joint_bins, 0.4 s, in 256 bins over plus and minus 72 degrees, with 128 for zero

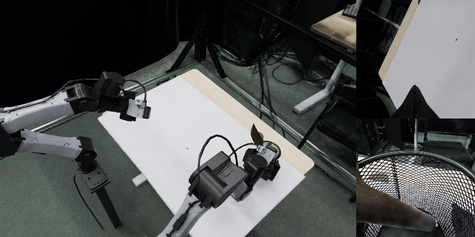R joints 3 133 65 52 -10 -3, 576 -175 71, 93 22 -28, 23 -97 1, 87. L joints -12 43 44 -36 0 55, 264 176 253, 79 -16 -59, -59 -46 -67, 0. Camera -49 -412 953, 40 52 -75, 79 -61 0

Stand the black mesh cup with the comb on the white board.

128 128 128 128 128 128 221 128 128 128 128 128 128 0
